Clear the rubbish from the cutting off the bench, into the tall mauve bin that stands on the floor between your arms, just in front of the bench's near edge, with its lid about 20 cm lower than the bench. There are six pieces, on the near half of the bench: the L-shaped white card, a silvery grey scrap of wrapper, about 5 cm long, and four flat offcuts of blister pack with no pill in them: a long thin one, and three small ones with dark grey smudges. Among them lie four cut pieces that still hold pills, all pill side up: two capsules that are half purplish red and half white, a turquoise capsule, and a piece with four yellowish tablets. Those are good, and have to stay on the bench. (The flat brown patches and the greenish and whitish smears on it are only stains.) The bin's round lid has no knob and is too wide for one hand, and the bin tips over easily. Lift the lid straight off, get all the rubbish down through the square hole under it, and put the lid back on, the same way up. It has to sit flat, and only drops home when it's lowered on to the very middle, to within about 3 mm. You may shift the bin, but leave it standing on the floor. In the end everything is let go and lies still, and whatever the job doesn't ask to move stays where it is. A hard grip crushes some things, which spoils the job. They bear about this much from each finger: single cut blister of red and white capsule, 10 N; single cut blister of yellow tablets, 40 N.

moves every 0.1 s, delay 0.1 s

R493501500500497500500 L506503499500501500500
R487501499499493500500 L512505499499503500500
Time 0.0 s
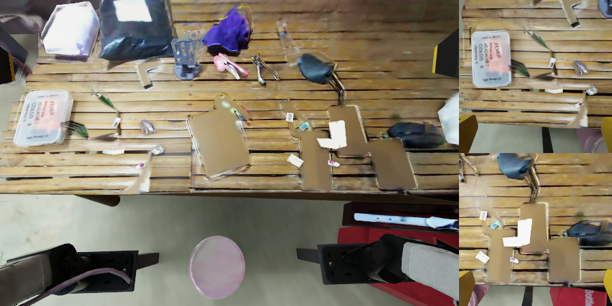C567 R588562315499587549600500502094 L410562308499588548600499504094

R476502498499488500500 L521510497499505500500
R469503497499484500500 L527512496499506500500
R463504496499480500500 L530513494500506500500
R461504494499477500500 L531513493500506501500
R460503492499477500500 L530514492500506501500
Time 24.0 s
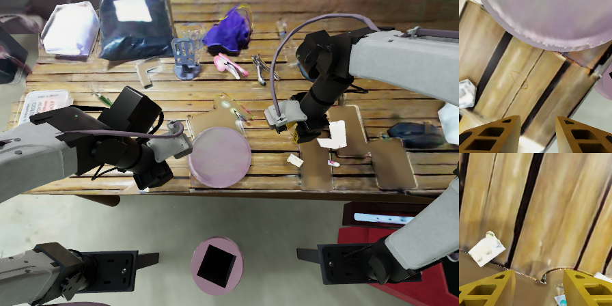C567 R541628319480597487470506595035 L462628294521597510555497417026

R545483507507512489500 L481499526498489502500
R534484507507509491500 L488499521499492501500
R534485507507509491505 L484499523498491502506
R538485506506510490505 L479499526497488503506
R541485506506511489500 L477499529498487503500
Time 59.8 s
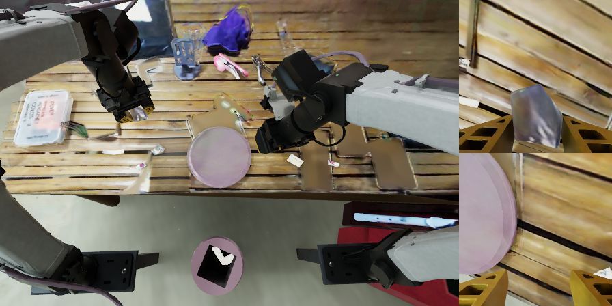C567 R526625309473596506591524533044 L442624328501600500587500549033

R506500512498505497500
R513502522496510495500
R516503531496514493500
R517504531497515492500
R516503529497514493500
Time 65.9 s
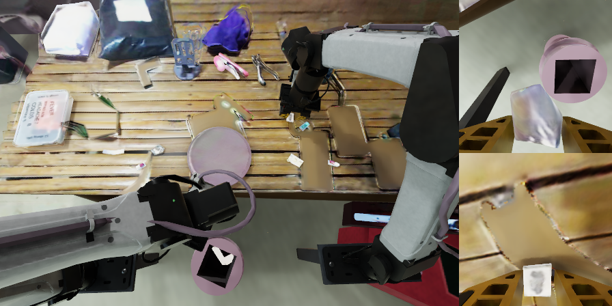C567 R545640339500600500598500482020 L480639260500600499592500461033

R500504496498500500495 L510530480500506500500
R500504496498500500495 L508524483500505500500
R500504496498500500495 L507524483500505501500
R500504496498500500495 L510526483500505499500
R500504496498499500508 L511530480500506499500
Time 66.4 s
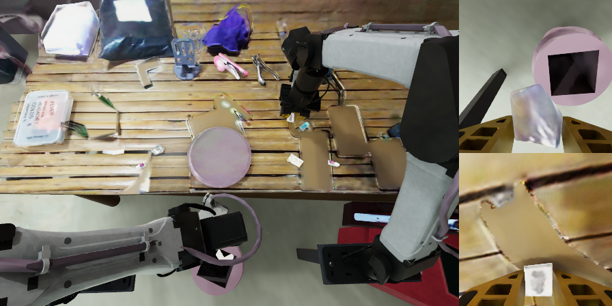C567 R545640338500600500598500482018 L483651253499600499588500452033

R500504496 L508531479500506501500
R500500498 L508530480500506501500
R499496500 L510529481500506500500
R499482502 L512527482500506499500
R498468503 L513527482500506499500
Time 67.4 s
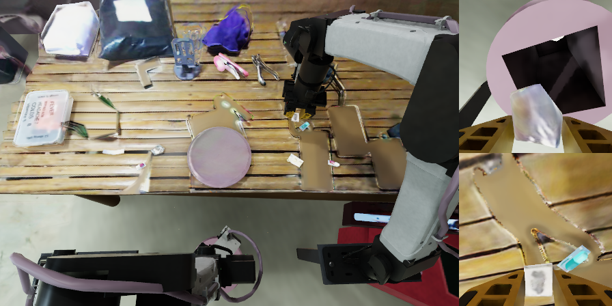C567 R546633335503599490598495482018 L488678239497600499578502437033

R493466517509500504500 L513514495
R493469516510500504500 L513511496500500497500
R493471516510500503500 L512510497500501497500
R494471516509500503500 L511509497500501497500
R494471515509500503500 L511507497500500497500
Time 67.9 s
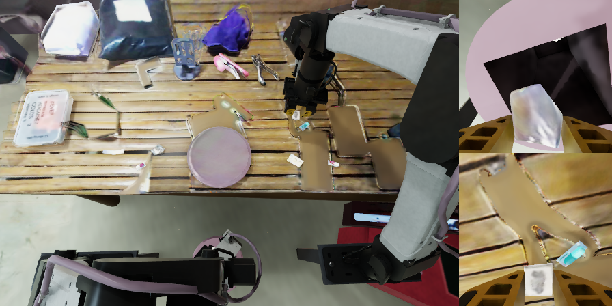C567 R546632335503599490598495482018 L489685238496600499577503436033

R493471516509500504500 L511507497
R494475513508500503500 L511506498500500497500
R496483508505500502500 L511507498500500497500
R499493502 L510504498
L511501498
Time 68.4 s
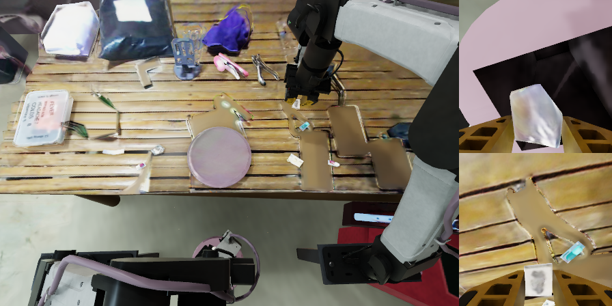C567 R545624339500600499598499482018 L489688238496600499577503436033

R500502499 L511499498500501497500
L511499498500501497500
L511499498
L511499498
L509499498
L504499499
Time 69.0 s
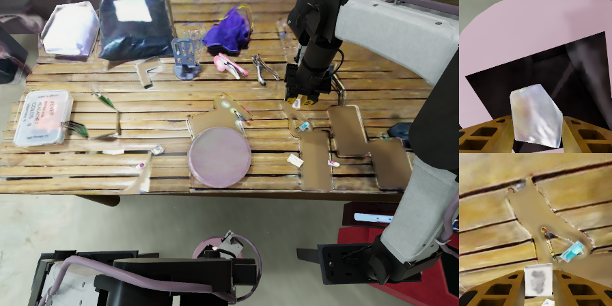C567 R545624339500600499598499482018 L491689237498600499577501436034

hold
hold
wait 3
L501500500500500500520
L501500500500500500520
L501500500500500500511
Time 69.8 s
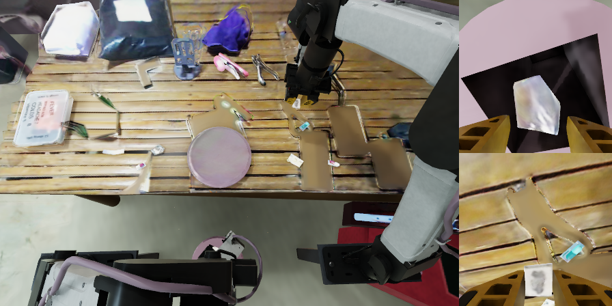C567 R545624339500600499598499482018 L491689237498600499577501436048

hold
hold
hold
L500499500
L500498500
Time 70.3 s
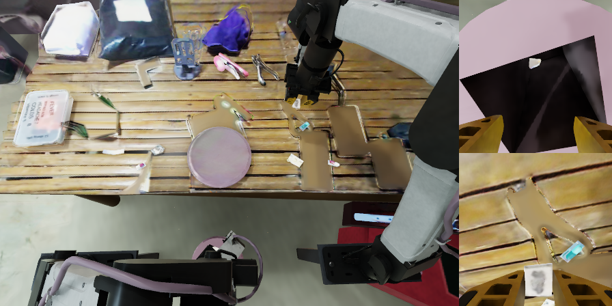C567 R545624339500600499598499482018 L492689237499600499577501436053

L500492500
L500487500
L500476501
L502466502
L502460505500500496500
L498461508500501497500
L491464512500503498500
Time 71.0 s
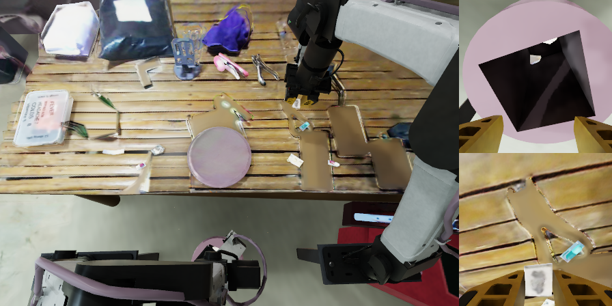C567 R545624339500600499598499482018 L491680237498600499577501436053

L487466517500505499500
L486467521500506499500
L484468522500507498500
R498501496500498500500 L483469522500508498500
R495500491 L482469522500509499500
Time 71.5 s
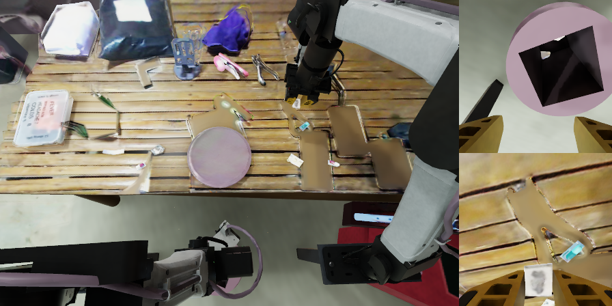C567 R545624339500600499598499482018 L486667243498600499574501433053

R492500481500495500500 L482470521500509499500
R488499471499493500500 L482470521500509498500
R482493465501490500500 L481470522500510498500
R478487464504489501500 L480470522500510499500
R478486462505488502500 L481471521500510499496
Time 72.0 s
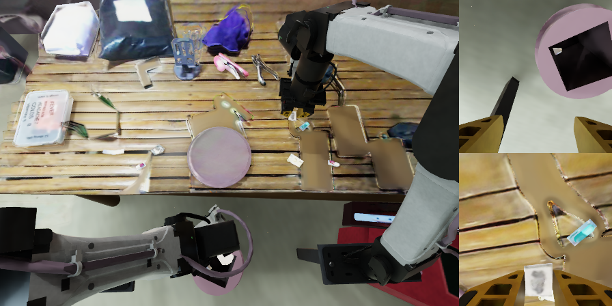C567 R541626330502600494599497489018 L479655252498600499569500428053

R479488461504489502500 L481472520501510498500
R485491469502491501500 L485479516501509498500
R484492469502492501500 L484479516501509499500
R483493466502491501500 L480477517500509500500
R486493469503492502500 L485478517501507499500
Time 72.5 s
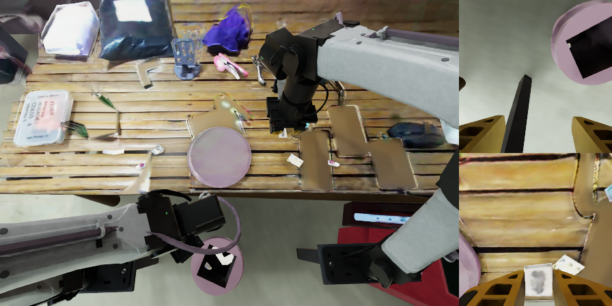C567 R533624316503600495600498503018 L472645258498600498564500423050

R484491469503492502500 L489475519501508497500
R484492466503492502500 L488473521501509497500
R487494472502493501500 L493476519502508496500
R487494471502493501500 L494476520502509495500
R486494468502493502500 L489474521502509497500
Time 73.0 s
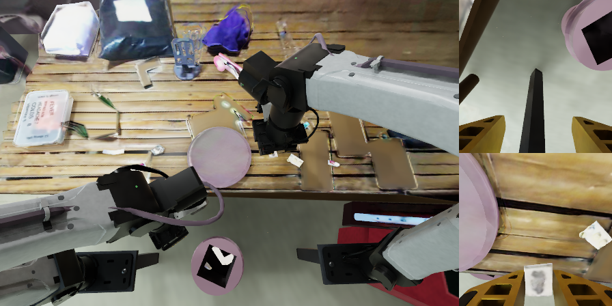C567 R526623304503600496599498516018 L465637264497600497559499419050

R484494461502491502500 L486473525502509497500
R482493460503490502500 L488473527502510496500
R482494462502491502500 L487476528502511497500
R483495463502491502500 L486479527502511497500
R484498464502492502500 L485482528502511497500
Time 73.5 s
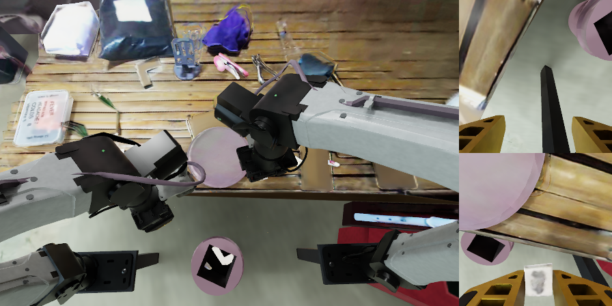C567 R518622289503600497595498530018 L459629273498600496554498416050

R485500463502491502500 L484484528502511497500
R485505464502491502500 L484487530502512498500
R485509464501491502500 L483491530502512499500
R486516465501492501500 L482495529501512499500
R488522466501494501500 L481498527500512500500
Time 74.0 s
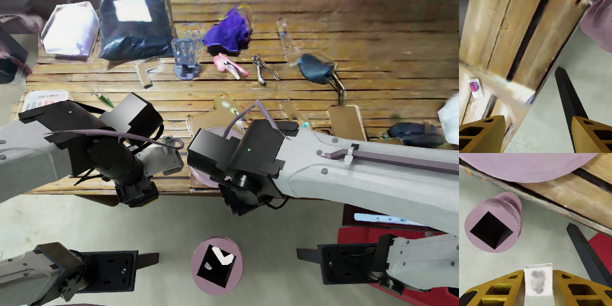C567 R510624274502600498590499544018 L452625285500600499547499412050

R494521474500496499500 L486498521500510499500
R497528477499497497500 L487498519500509499500
R496534478500496498500 L486498519501508499500
R495539474500495498500 L484498521501508499500
R498541473500494497500 L482499521501509499495
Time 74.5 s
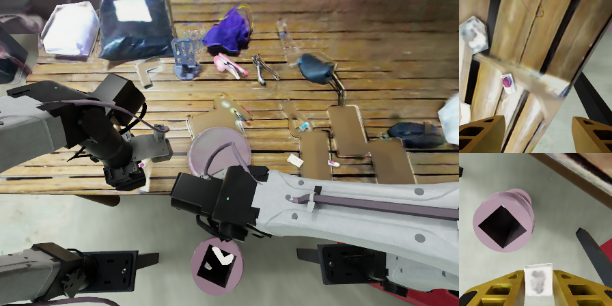C567 R503633264499600499586501551018 L445625292499600497540498408050

R498540475500495497500 L480499523501510499495
R500537477500495497500 L481500522501510499500
R500537477500495497500 L479500524501511499500
R498538477500495497500 L476500525501512499500
R501532481500496497500 L479500522502511499500
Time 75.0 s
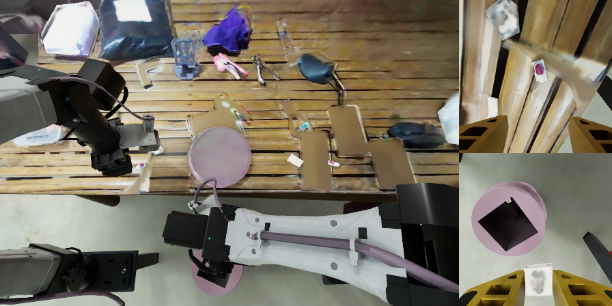C567 R499647254499600499582501558018 L437626300499600496532497405045

R501532481500496497500 L478501521502512499495
R498533480501495498500 L475501522501512499495
R500528483501496498500 L479501519501510499500
R499528483501495498500 L483500516502509499500
R492528483501495500500 L486499514502508499500
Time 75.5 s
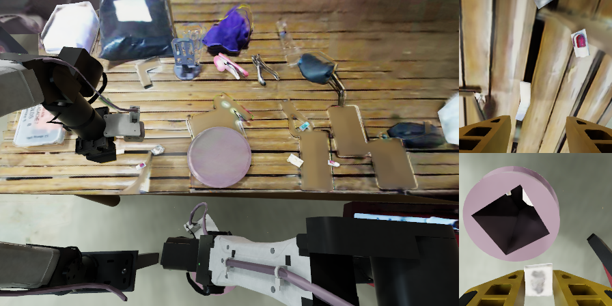C567 R497660246503600499578499563018 L428627307499600496523497403041

R493522486501496500500 L489499512501506498500
R492524485501496501500 L493499508501504499500
R488526485501495502500 L497499505501503499500
R487533484501495502500 L498498504
R493533486501495500500 L498498504
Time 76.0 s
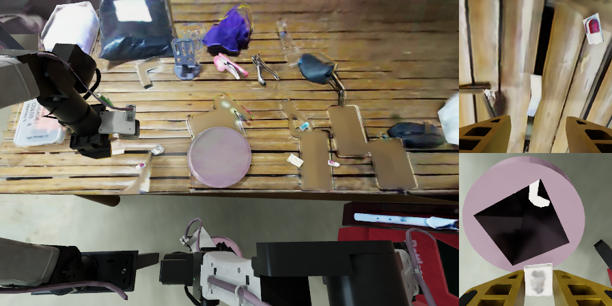C567 R494672240503600499573499568018 L426627310499600497518497402041

R495525491501497500500 L498498504
R494519495 L499499503
R493516496
R495516497
R497514497
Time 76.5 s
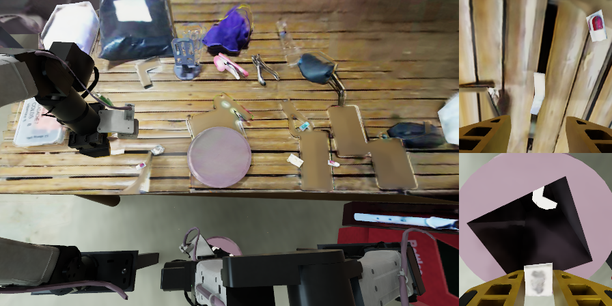C567 R493682237503600499571498570018 L425627310499600497516498401041

R497512497
R497507498
R496507498
R497508498
R498510498
